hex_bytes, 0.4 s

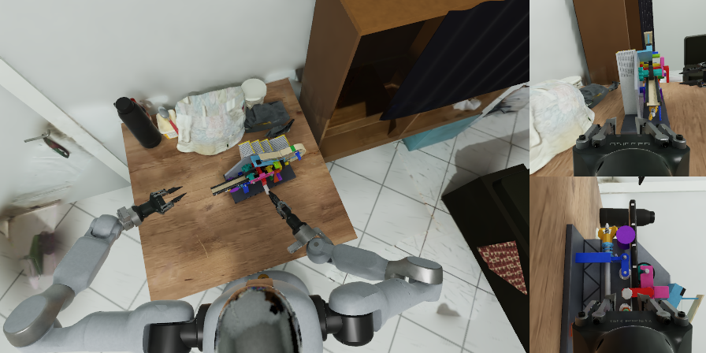R 10 1142 357, -63 0 78, 0 -100 0, 32. L -339 1092 358, 78 25 57, 56 13 -82, 30. Camera 1264, -1 93 36, 100 1 0

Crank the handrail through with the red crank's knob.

8057FF868800800800AB6800800800800800800B6A
